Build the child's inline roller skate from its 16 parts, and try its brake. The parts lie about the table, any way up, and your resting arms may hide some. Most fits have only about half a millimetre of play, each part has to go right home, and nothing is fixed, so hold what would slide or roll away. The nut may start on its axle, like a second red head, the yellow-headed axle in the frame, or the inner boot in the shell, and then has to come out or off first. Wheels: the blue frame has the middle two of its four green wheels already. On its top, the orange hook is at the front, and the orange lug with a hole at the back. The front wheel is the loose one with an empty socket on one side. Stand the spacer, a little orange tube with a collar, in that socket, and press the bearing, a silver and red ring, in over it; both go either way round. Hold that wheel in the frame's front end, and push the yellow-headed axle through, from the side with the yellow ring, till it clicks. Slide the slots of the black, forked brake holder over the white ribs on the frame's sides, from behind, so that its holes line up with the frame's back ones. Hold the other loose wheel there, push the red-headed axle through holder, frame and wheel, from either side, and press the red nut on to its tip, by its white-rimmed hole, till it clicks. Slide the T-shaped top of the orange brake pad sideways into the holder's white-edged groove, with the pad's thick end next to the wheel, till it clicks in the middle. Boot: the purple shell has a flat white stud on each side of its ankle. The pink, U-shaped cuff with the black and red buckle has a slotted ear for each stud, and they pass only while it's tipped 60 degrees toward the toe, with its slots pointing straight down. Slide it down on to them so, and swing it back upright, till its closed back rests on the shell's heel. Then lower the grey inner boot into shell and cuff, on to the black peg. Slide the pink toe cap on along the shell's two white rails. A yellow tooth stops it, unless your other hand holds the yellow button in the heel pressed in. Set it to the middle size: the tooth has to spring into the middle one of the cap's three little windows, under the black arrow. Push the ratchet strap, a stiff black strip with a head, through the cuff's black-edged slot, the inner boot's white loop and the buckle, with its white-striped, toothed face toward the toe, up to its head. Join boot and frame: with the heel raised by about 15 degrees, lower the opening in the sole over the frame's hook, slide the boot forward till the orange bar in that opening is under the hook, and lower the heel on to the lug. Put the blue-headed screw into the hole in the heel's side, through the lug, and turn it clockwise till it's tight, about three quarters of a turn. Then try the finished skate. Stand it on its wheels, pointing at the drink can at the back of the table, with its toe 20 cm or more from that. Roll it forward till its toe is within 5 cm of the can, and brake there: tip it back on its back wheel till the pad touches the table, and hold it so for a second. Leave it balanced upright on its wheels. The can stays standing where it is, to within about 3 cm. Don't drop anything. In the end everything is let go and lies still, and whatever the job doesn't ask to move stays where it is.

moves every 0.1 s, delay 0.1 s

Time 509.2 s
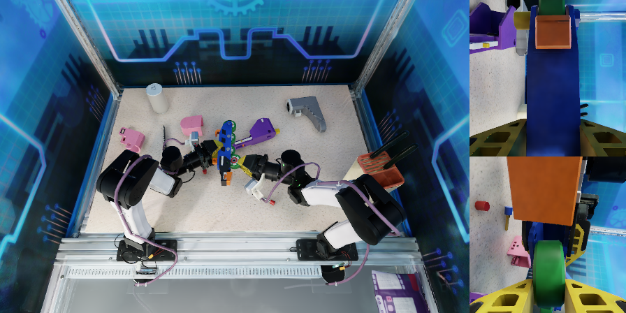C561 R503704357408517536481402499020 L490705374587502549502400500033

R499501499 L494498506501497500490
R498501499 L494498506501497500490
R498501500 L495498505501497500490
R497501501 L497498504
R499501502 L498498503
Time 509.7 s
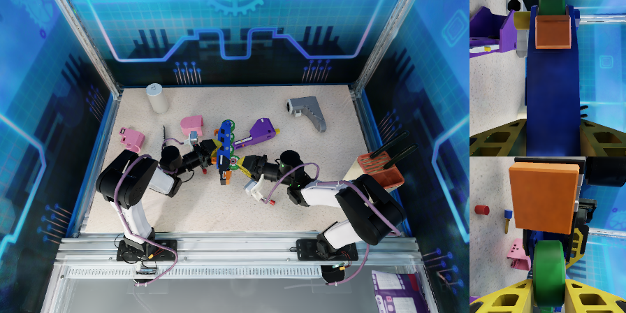C561 R501704355408517534482402499020 L489705374587502550502400500033

R500501503 L499498502
R500501503 L499498502
R500501503 L499498502
R500501503 L499498502
R500501503 L499498501
R500501502 L500498501
R500501502
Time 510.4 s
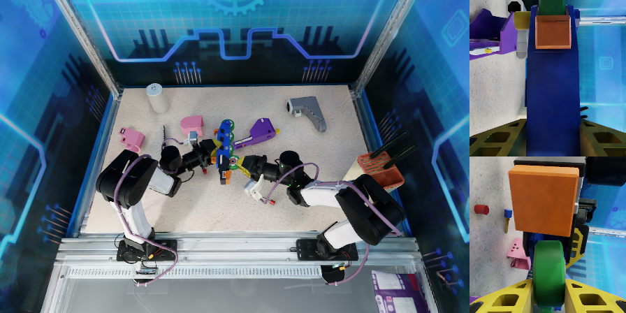C561 R501704356408517536481402499020 L488705375586502550502400500033

hold
hold
hold
hold
hold
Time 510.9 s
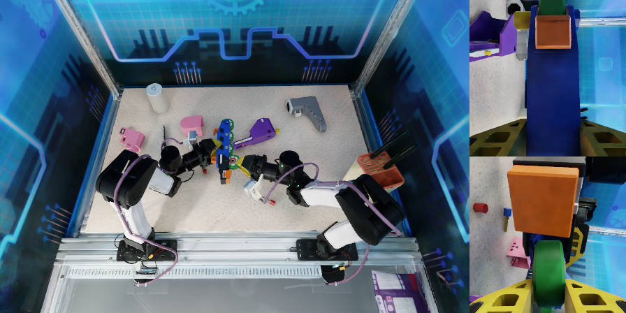C561 R501704356408517536481402499020 L488705375586502551502400500033

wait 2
R500502499
R500503498498500500490
R501503498
R501504498
R501505498
R501506498
R500506498
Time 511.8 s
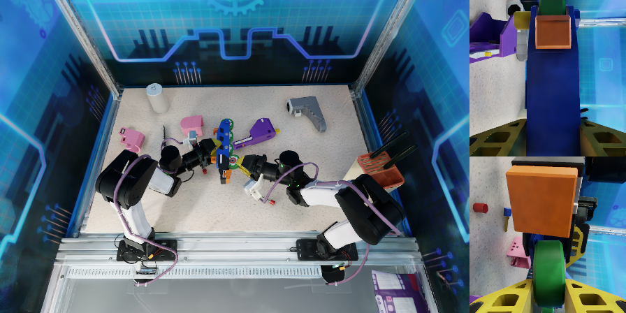C561 R501704356408517536482402500020 L488705375586502551502400500033

R501506498
R500506497
R500506497
R500506497
R500505497
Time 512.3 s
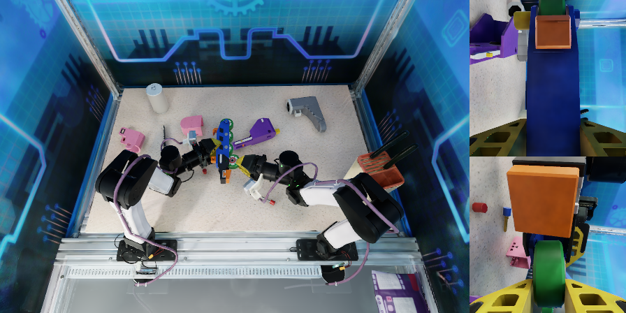C561 R501704357408516537482402499020 L488705375586502552502400500033

R499505497
R498505497
R498505497
R497504496
R497504496
